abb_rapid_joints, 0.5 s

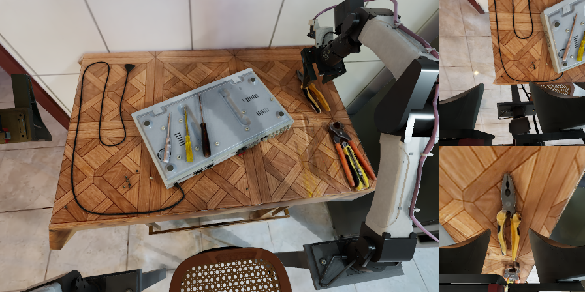R joints -7 142 129 -59 -6 -15, 524 -364 45, 33 6 -94, 17 -99 0, 72. L joints 12 77 83 -68 6 10, 278 359 229, 49 -1 -87, 1 -100 1, 86. Camera 46 58 589, 44 -12 -89, -13 -99 7
T_ROB_R: MoveAbsJ [-6.8,141.5,129.4,-58.8,-5.5,-15.4], vmax, fine, tool0;
T_ROB_R: g_MoveTo 71.6;
T_ROB_L: MoveAbsJ [12.1,76.8,83.2,-68.0,6.1,10.3], vmax, fine, tool0;
T_ROB_L: g_MoveTo 85.8;

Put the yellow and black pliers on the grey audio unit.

T_ROB_R: MoveAbsJ [-6.8,141.2,123.4,-53.6,-4.8,-14.2], vmax, fine, tool0;
T_ROB_R: g_MoveTo 71.7;
T_ROB_L: g_MoveTo 87.0;
